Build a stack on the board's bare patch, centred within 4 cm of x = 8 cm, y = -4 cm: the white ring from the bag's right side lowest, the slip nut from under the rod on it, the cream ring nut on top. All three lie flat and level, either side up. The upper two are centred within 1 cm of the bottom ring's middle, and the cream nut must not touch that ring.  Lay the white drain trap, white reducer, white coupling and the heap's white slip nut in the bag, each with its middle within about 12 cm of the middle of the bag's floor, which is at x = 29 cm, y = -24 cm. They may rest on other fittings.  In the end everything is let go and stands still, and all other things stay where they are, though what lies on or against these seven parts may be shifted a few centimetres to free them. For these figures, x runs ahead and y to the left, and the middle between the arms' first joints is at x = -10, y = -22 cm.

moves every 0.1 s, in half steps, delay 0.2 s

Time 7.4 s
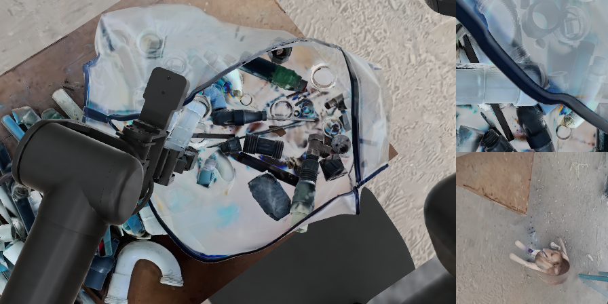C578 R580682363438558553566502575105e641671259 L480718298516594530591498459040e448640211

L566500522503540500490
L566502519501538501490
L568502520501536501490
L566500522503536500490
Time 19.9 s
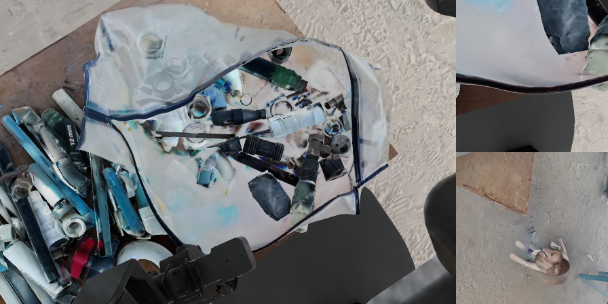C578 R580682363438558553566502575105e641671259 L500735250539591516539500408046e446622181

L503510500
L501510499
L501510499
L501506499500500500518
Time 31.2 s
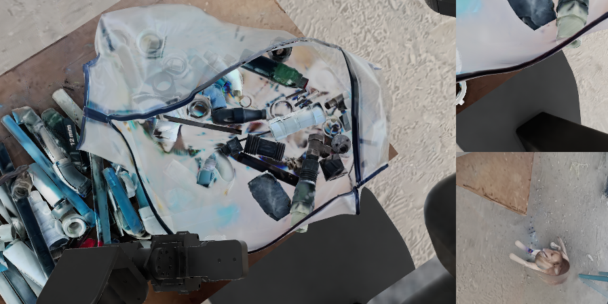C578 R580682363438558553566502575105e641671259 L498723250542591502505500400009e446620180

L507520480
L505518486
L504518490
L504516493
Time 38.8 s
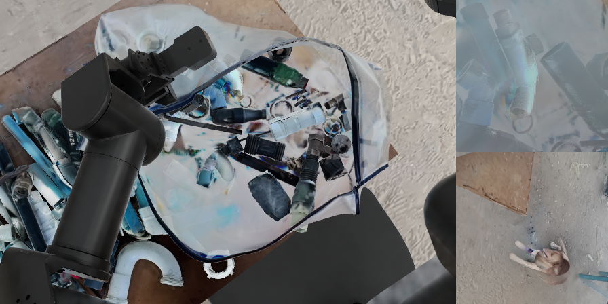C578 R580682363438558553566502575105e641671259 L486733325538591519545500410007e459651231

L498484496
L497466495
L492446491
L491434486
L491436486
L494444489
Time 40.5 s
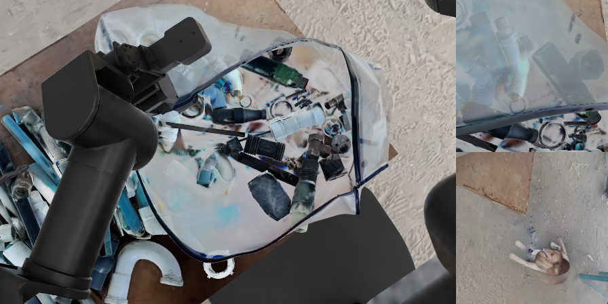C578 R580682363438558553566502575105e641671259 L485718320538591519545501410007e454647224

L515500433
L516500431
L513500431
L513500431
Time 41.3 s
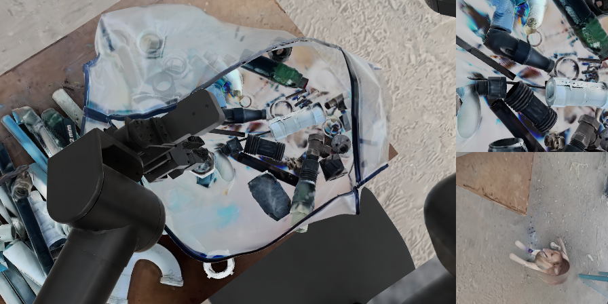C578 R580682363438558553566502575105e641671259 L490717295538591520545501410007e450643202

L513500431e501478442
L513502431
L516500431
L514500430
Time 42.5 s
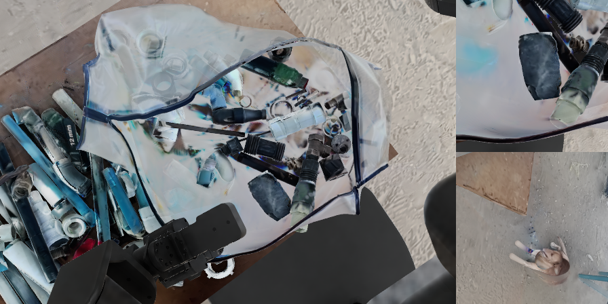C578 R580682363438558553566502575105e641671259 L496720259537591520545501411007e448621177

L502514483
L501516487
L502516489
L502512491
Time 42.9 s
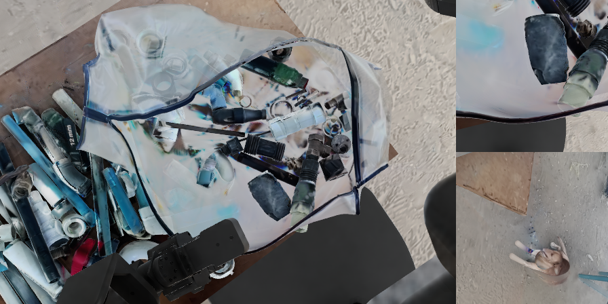C578 R580682363438558553566502575105e641671259 L497723255538591519545501411007e448619176

L501510496
L501510499
L501510499
L501510499
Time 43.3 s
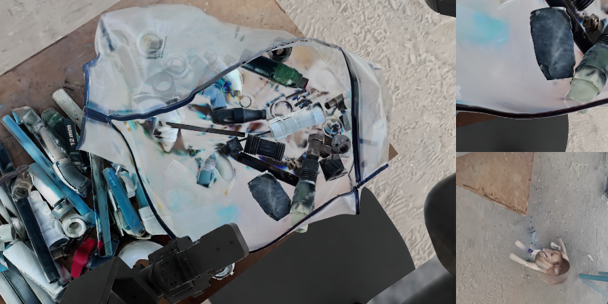C578 R580682363438558553566502575105e641671259 L497725254537591519545500411007e448620176

L501508499
L504504498499500499517
L503502500499500499517
L500502500500500500515
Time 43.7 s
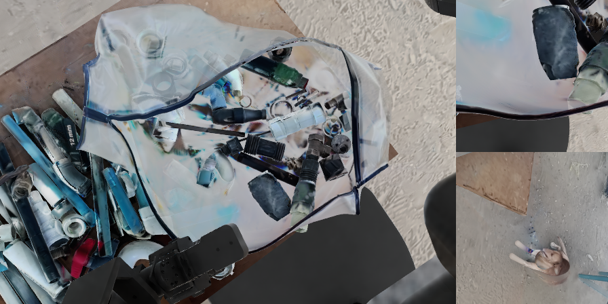C578 R580682363438558553566502575105e641671259 L497727254538591519545500411008e449621176

L499500499500500500506
hold
hold
hold
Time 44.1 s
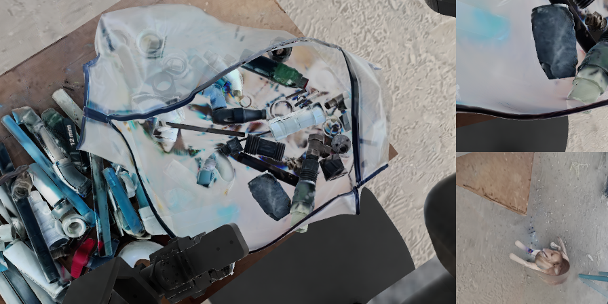C578 R580682363438558553566502575105e641671259 L498727254538591519545500411023e449621176

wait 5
L495480503500494500500
L486458506499486501500
L471466517497476503500
L463480523497468503500
L460490523497464503500
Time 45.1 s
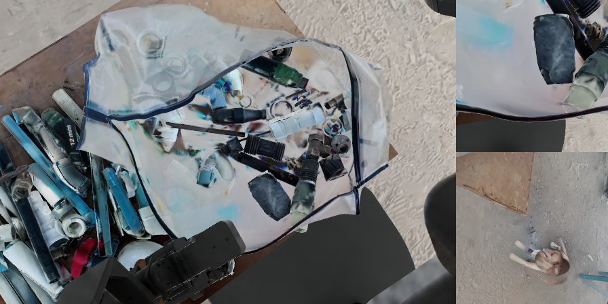C578 R580682363438558553566502575105e641671259 L496723254537591520552498414023e448617175

L460494523496464504500
L459496522496464504500
L462496525497462503500
L460496523497462503500
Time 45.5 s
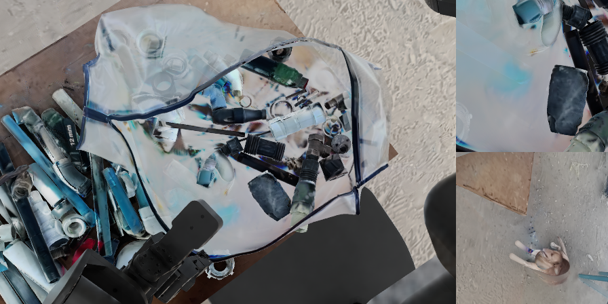C578 R580682363438558553566502575105e641671259 L488721257529592526573496431023e447616176

L462496522497464503500
L460496523496464504500
L462496522496464504500
L463494523497464503500
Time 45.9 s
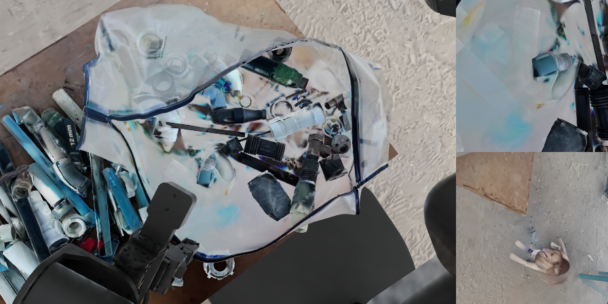C578 R580682363438558553566502575105e641671259 L481721261520594529589495454023e447618177

L462496522496462502500
L462496522496462502500e509538505
L462496522497464503500e510540507
L464500519496464502500
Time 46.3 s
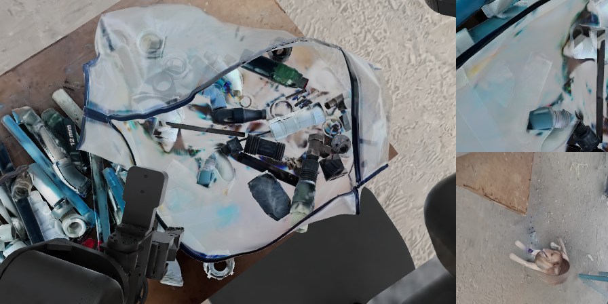C578 R580682363438558553566502575105e641671259 L474720265510595530598496481023e447623179

L466500518496462502500
L463496520496462502500
L462496522496464502500
L477498517499480501500
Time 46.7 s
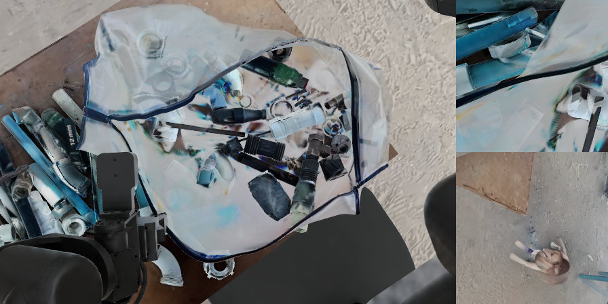C578 R580682363438558553566502575105e641671259 L466720268500596528600497509023e449629181

L482498514500482500500
L480498514499478501500
L477498514499480501500
L485498511499486501500
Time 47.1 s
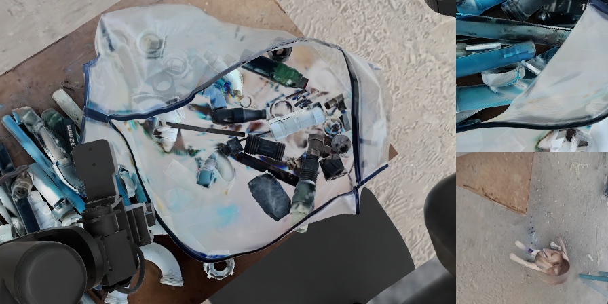C578 R580682363438558553566502575105e641671259 L461719270495597525596498527023e450633183

L488498508499488501500
L492500509500490500500
L491500508500492500500
L492498506500492500500
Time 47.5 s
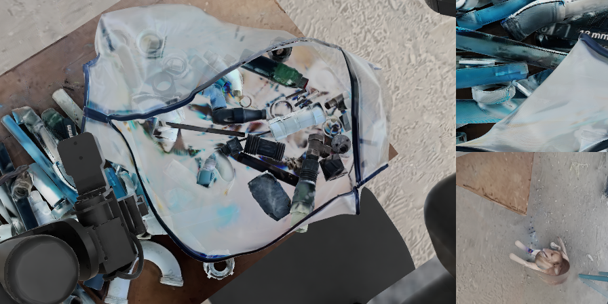C578 R580682363438558553566502575105e641671259 L458719272491597523593499537023e450635184

L491498508500490500500
L491498508499490501500
L493498507499494501500
L500500506
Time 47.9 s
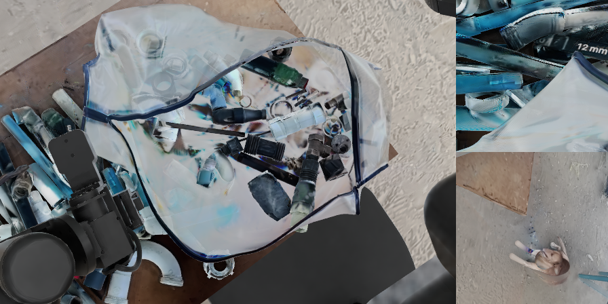C578 R580682363438558553566502575105e641671259 L456719273490597522591500542023e450636184

hold
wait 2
L504506522486500498500
L507514541471498496500
L512514562470500495500
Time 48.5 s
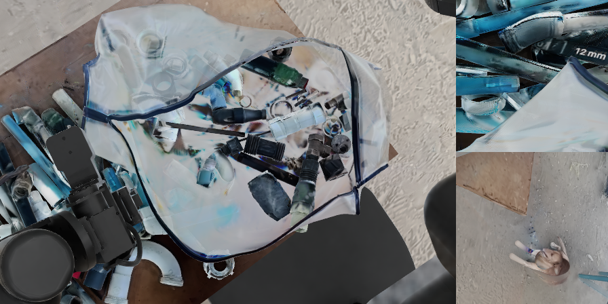C578 R580682363438558553566502575105e641671259 L455719273489598519589501545023e451638188

L508514560469500496500
L504518538481500497500e493494585
L497522516e487480529
L487518496
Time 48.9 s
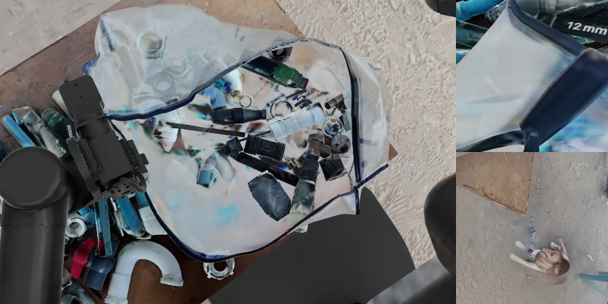C578 R580682363438558553566502575105e641671259 L458723283493600498589507545023e452647210

L496514496
L497508500500500503493
L499506499499500501493e487478502
L503504500500500500490e483474504
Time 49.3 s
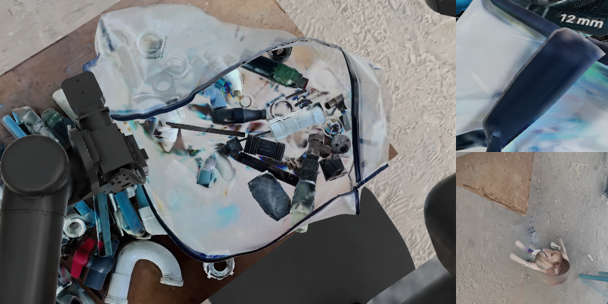C578 R580682363438558553566502575105e641671259 L457726284492600496589509545022e451645214

L494498497499500501493
L499500499500502500490
L500500500500500500492
L500500500500500500494
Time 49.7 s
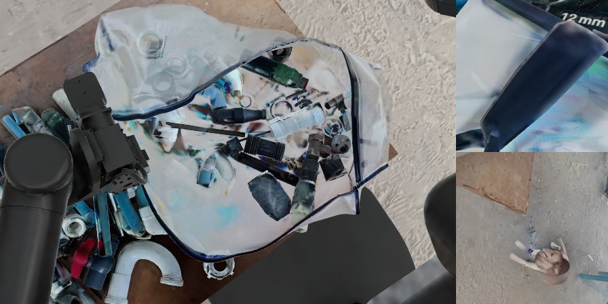C578 R580682363438558553566502575105e641671259 L457727284492600496589509545014e449642214

hold
hold
hold
hold
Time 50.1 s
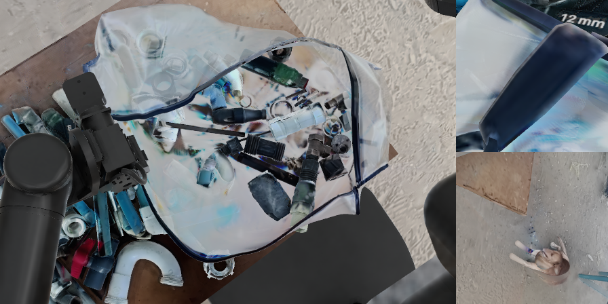C578 R580682363438558553566502575105e641671259 L457727284492600496589509545005e449642214

hold
L503492500
L504486501
L504478504
L506474505e485472502
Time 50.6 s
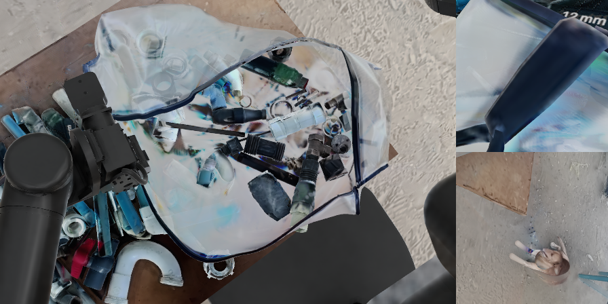C578 R580682363438558553566502575105e641671259 L458726283493600496589508545004e449642214

L513460509e480464504
L515446508
L515448511
L512454511
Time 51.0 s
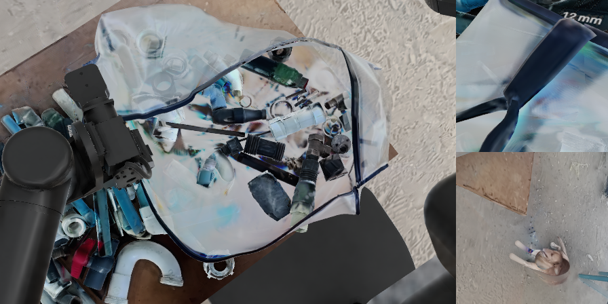C578 R580682363438558553566502575105e641671259 L461719284493600496589508545004e447638215

L505474507e489474503
L500492503e490478502
L494500497
hold
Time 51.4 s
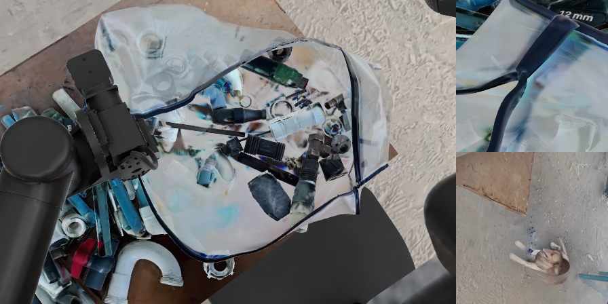C578 R580682363438558553566502575105e641671259 L463712286493600496589508545004e445634215

hold
hold
L488508484511500502505
L478518467520500505505
L479520454519500503512
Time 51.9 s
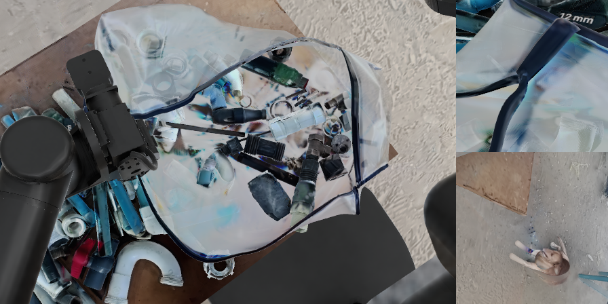C578 R580682363438558553566502575105e641671259 L462712286492600498589508545005e445633214

L488516462516502501510
L488514471513502501507
L493512478510500501500
L493510481507500501507
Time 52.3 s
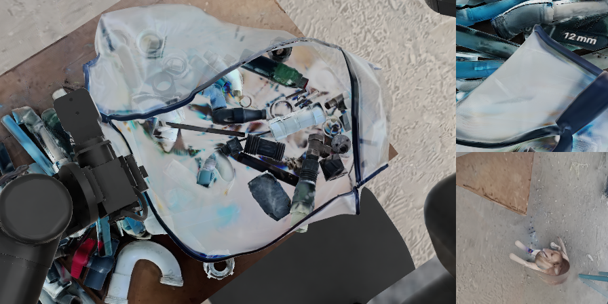C578 R580682363438558553566502575105e641671259 L458716279490599512589503545015e443629199

L496508483506500500507
L496506486504500501505
L497506489504500501500
L498504490
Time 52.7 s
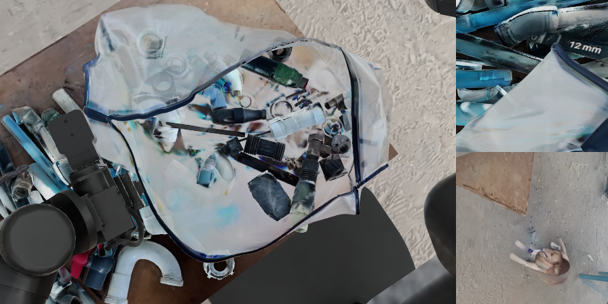C578 R580682363438558553566502575105e641671259 L456717276490598517589501545022e444626193

L497504489503500500500
L497504492506500500500
L495506490
L498504493
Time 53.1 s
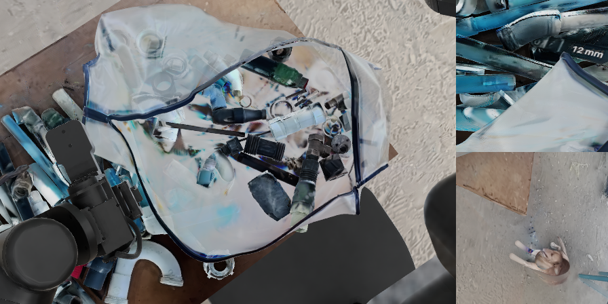C578 R580682363438558553566502575105e641671259 L456718274489597521589500545022e444624190

hold
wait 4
L501512501513502498500
L504524501524502497500
L506534487525500496500
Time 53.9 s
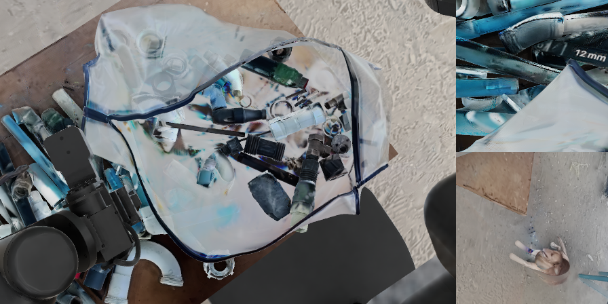C578 R580682363438558553566502575105e641671259 L455719274490597524589498545022e444622187

L512538487525500493500
L507534490512500495500
L504530496
L500520506
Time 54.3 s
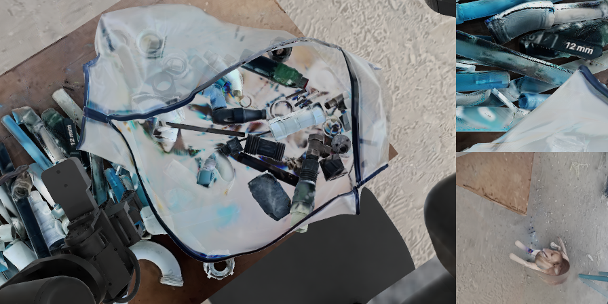C578 R580682363438558553566502575105e641671259 L456725274493591542589488543022e446619181

L502514504
L502510504
L500506503
L501504499500500500488
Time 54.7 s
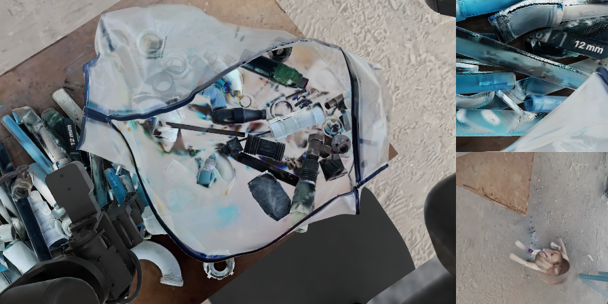C578 R580682363438558553566502575105e641671259 L456728275493591542589487543022e446621181

L501502499500500500488
L503502500499500499490
L501502499499500499492
L501502499500500500492
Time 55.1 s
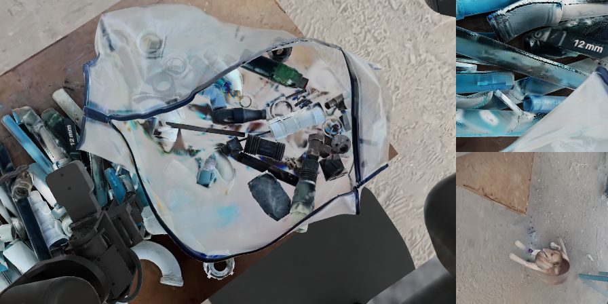C578 R580682363438558553566502575105e641671259 L455728275493590542589487543018e446621181

L501502499500500500492
L501500496
L502496491
L502492489
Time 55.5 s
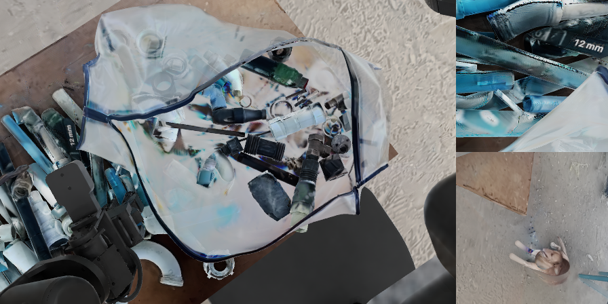C578 R580682363438558553566502575105e641671259 L456729275493590542589487543018e446621181

L501490490503500503490
L498488493510496507490
L498486493515492508490
L500490492512486508490
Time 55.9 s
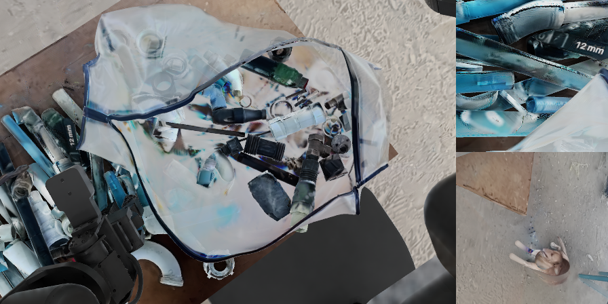C578 R580682363438558553566502575105e641671259 L455727273491589544589487543018e446619180

L498492490510480509490
L498492493512476508490
L498496493512474508490
L498498496509472508490
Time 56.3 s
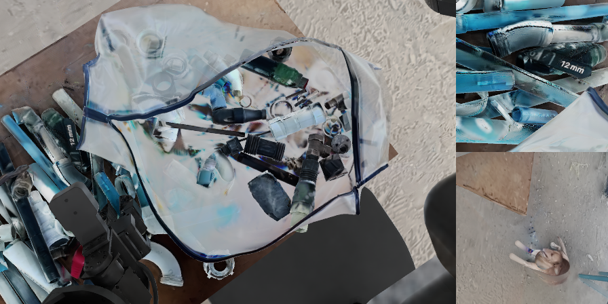C578 R580682363438558553566502575105e641671259 L454724273479584550584489553018e447618177

L501498496509472505490
L500496500509476505490
L500498497506478505490
L503500500504488501490
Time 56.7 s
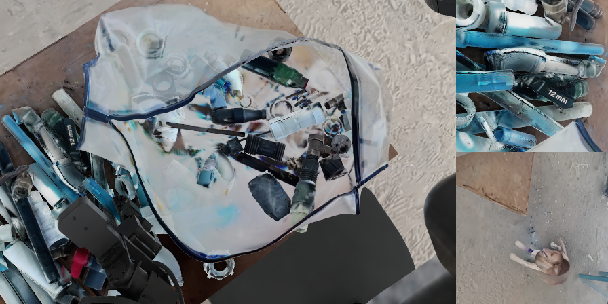C578 R580682363438558553566502575105e641671259 L452723272464578550572490568018e448622177

L506502500
hold
hold
hold
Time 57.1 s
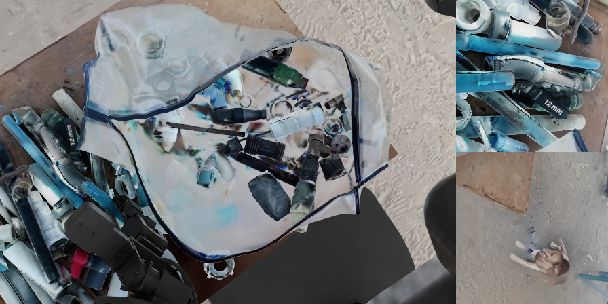C578 R580682363438558553566502575105e641671259 L452723272459577549567489573018e449625178

hold
L500502503500498500490
L500506503500496500490
L499508504
L499506501
L500504500
L501504501500500500514
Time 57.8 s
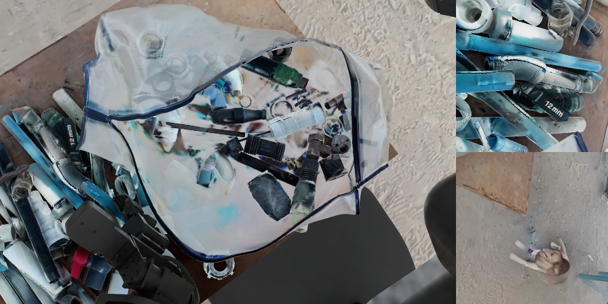C578 R580682363438558553566502575105e641671259 L452724272458577549566489574018e449627178

L501502501500500500508
L500500500500500500506
hold
hold
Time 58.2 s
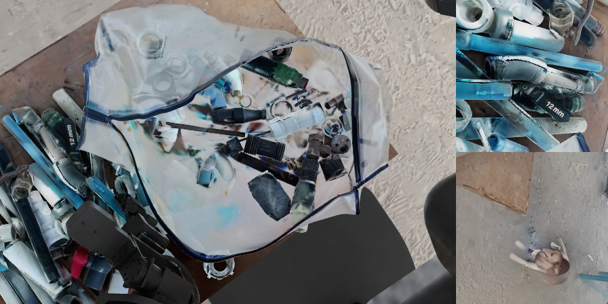C578 R580682363438558553566502575105e641671259 L452725272458577549566489574025e449627178

hold
hold
hold
hold
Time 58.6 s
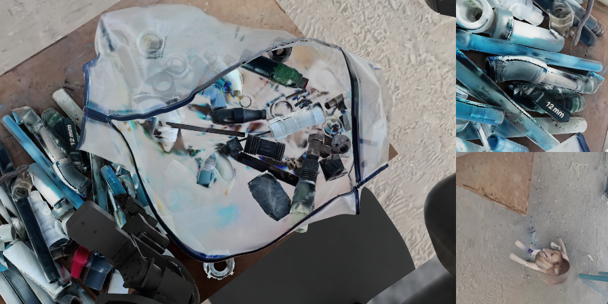C578 R580682363438558553566502575105e641671259 L452725272458577549566489574025e449627178

hold
L503492505496508499500
L506482508492516500500
L502484518489524501500
L507496522484530499500
L501498523484530499500
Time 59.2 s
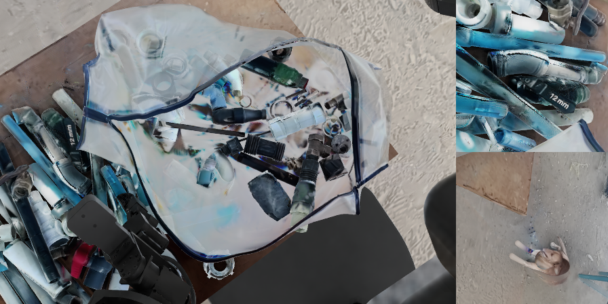C578 R580682363438558553566502575105e641671259 L454724272463580548572492569025e448625178

L500498524486528498500
L491506522492516500500
L488514522
L494516513
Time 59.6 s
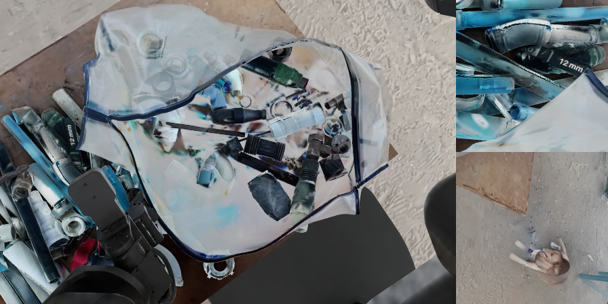C578 R580682363438558553566502575105e641671259 L455725276474586545584498553025e447623181

L495512509
L496508507
L497504506
L500502503500500500484
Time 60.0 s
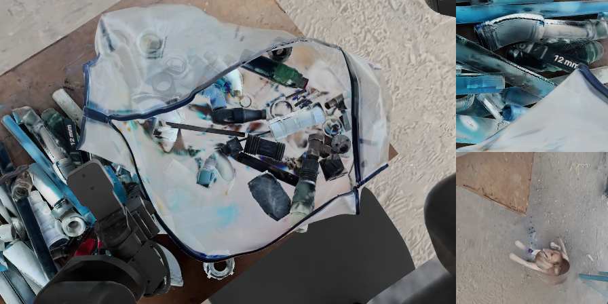C578 R580682363438558553566502575105e641671259 L454727278474586545585499553025e447626183

L499500501500500500484
L499500501500500500488
L499500501500500500491
L499500501500500500491
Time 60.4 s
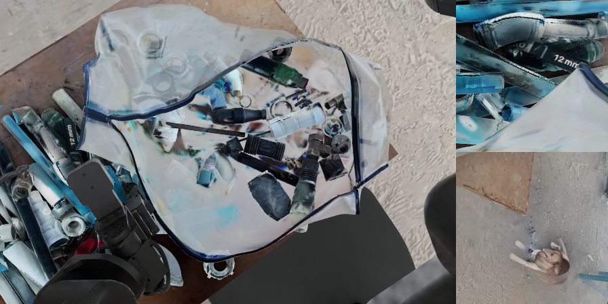C578 R580682363438558553566502575105e641671259 L454728278474586545585499553019e447626183

L499500501500500500491
L500496500
L499492499
L498486496499502510490
L497484495497504519490
L502488491496506523490
L504492490494508527490
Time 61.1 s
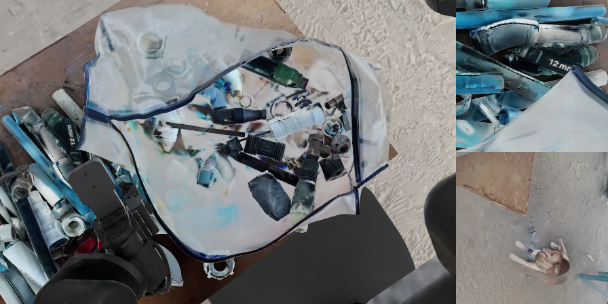C578 R580682363438558553566502575105e641671259 L453726278469584544585504552019e447626183

L506498487493510529490
L505502486493510529490
L507504490497506516490
L507504493495504512490
